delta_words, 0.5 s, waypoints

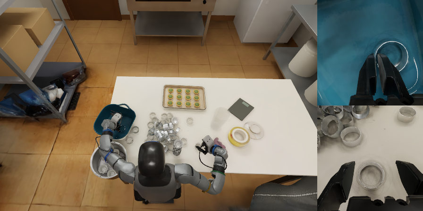R 260 1072 417, -55 58 60, 74 0 68, 63. L -292 1098 556, 24 90 36, 84 -1 -54, 5. Camera 1123, -1 83 56, 100 1 0

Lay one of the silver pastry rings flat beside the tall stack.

R right 6 down 4 near 15 cw 1 close 1 L left 5 up 13 near 4 tipleft 1 open 5
